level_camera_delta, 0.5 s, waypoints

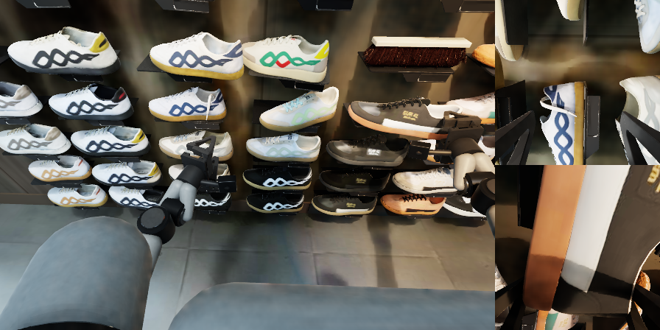R 531 410 523, 17 8 98, -24 -96 12, 77. L -91 449 475, 40 -1 92, 1 100 0, 73. Base. Camera 622, 0 73 68, 100 0 0

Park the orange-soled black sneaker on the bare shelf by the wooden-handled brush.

R503483440499500502479 L500500500500500500501
